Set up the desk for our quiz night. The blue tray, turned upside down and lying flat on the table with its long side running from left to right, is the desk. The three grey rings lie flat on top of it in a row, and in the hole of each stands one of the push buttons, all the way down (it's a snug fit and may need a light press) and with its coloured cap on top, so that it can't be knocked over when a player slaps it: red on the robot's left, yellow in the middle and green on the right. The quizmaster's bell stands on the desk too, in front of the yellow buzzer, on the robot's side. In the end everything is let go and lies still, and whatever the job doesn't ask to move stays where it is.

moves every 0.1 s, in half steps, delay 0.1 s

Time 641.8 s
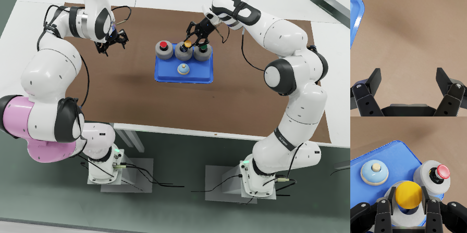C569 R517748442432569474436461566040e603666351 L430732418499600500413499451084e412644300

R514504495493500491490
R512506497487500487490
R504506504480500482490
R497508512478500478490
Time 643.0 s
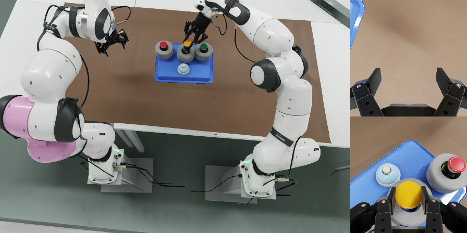C569 R517749443450575458431494572040e596681361 L430732418499600500413499451084e412644300

R488536519
R491534515
R493532515502498502490
R493530513
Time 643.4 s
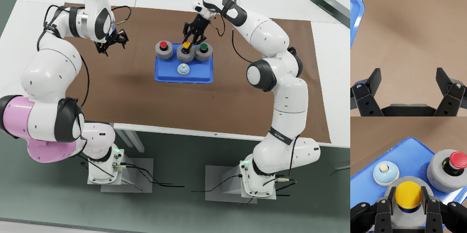C569 R517753443450575456431496572040e595685363 L430732418499600500413499451084e412644300

R493532513504498504490
R493538513504498504490
R493542513505498506490
R491544513502498502490
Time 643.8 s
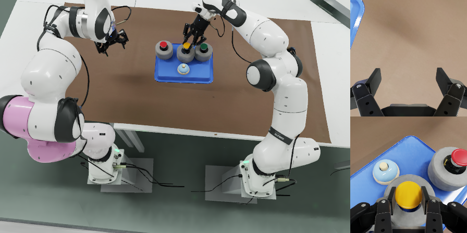C569 R517755443450575456431497572040e595685364 L430732418499600500413499451084e412644300

R489544515500498500490
R488544517498498496490
R486548519495498494490
R486544517495498494490
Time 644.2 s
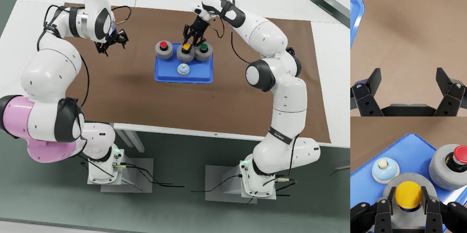C569 R517756443451575455431499572040e594687364 L430732418499600500413499451084e412644300

R486544517
R488544517
R487544515
R487544515
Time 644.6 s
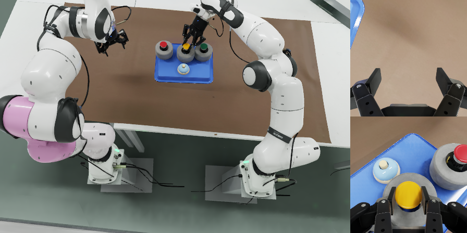C569 R517756443453575453430501572040e593690366 L430732418499600500413499451084e412644300

R487544515
R487544515
R487544515
R487536515
R487528515
R489520515
R489518515
R488510517502500502490
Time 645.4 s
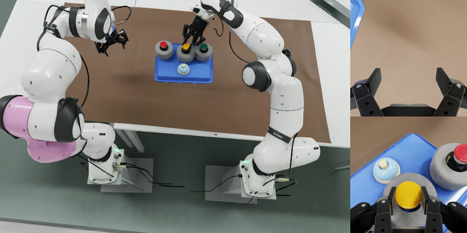C569 R517756443453575453430501572040e593691366 L430732418499600500413499451084e412644300

R486504519504500504490
R486502519505500506490
R482500522505500506490
R478498526505500508490
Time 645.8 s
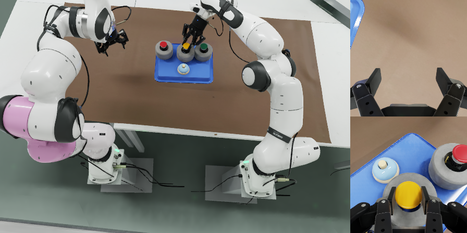C569 R516755444453575454430501572040e593691366 L430732418499600500413499451084e412644300

R476500526507500507490
R474504526507500509490
R478514522505500508490
R480522520503500508490
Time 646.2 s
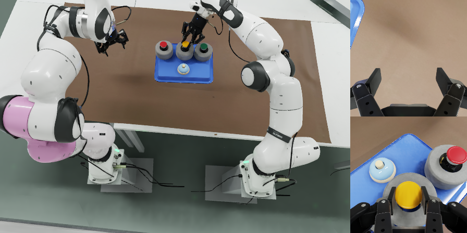C569 R515754446452576455430499572040e592692366 L430732418499600500413499451084e412644300

R482530520503500508490
R482534520503500508490
R482534520503500506490
R482536518500498504490
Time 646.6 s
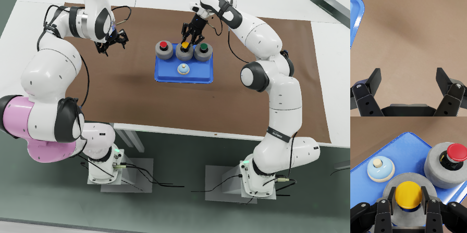C569 R515756446452575455431499572040e592694367 L430732418499600500413499451084e412644300

R482542518496498500490
R482548518494500497490
R480556518
R480562518500500500490e467616517
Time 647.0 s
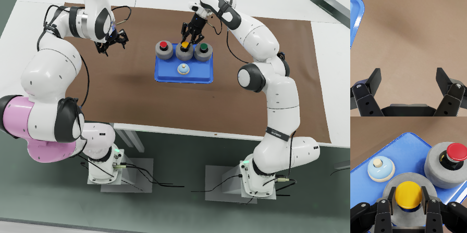C569 R515756447454575453430502571040e590700368 L430732418499600500413499451084e412644300

R481562516
R481562516
R481562516e482560506
R481562516e482560506
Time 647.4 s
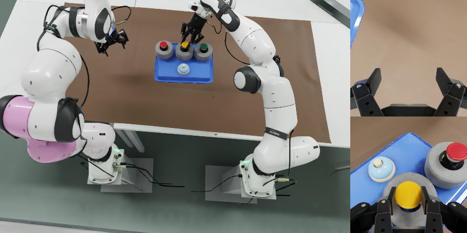C569 R515756447454574452430503571040e588705369 L430732418499600500413499451084e412644300

R481562516e484558505
R481562514508498501490e486556505
R481562514508496501490e493554507
R483562514508496501490e497552508
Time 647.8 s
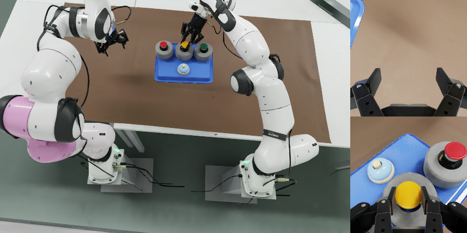C569 R515756447452574452432504573040e586706369 L430732418499600500413499451084e412644300

R483562514508496501490e503554510
R483562514508496503490e505552512
R483562514508496503490e507552511
R483562514508494503490e509552513
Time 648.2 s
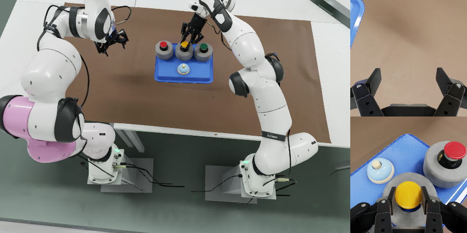C569 R515756447452573452432504573040e585706369 L430732418499600500413499451084e412644300

R483562514508494501490e511552513
R483562514510494501490e513552515
R483562514510494501490e515548513
R483562514508494501490e515546513
